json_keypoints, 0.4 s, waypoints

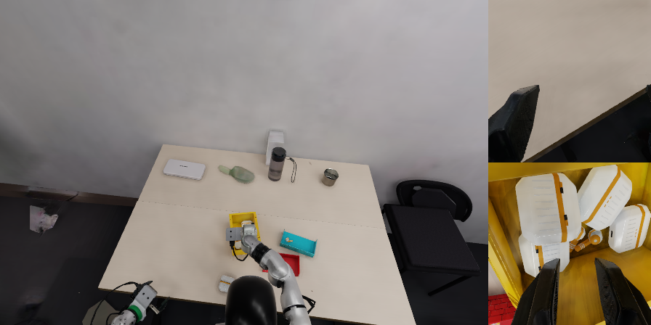R 396 -5 57, 33 0 -95, 94 4 32, 27. L 174 317 57, 75 -39 -53, -55 -81 -18, 82. Camera -85 33 1073, 66 -1 -75, 3 -100 3
{"right": {"points": [356.5, -4.7, 170.0, 373.4, -6.0, 49.0, 417.6, -4.1, 64.2]}, "left": {"points": [84.0, 364.0, 121.1, 145.9, 275.8, 47.7, 202.1, 358.6, 66.2]}}

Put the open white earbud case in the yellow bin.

{"right": {"points": [324.4, -32.5, 216.2, 341.8, -23.5, 95.6, 385.5, -21.1, 111.0]}, "left": {"points": [108.4, 325.9, 139.2, 144.8, 239.0, 50.5, 215.8, 301.5, 71.3]}}
